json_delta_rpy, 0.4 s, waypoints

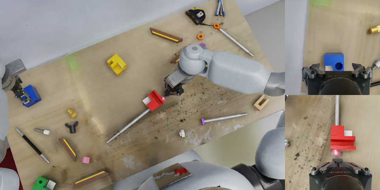R 346 -160 29, -9 33 -94, 96 26 0, 0. L 587 360 94, 0 -2 -100, -99 -11 0, 92. Camera 145 41 1239, 20 -9 -98, -42 -91 0

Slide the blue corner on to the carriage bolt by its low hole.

{"right": {"position": {"x": 0.0, "y": -0.1, "z": 0.0}, "rotation": {"roll": 0.1, "pitch": 0.0, "yaw": -0.1}}, "left": {"position": {"x": 4.2, "y": 10.7, "z": -0.3}, "rotation": {"roll": 0.9, "pitch": 0.0, "yaw": 0.1}}}
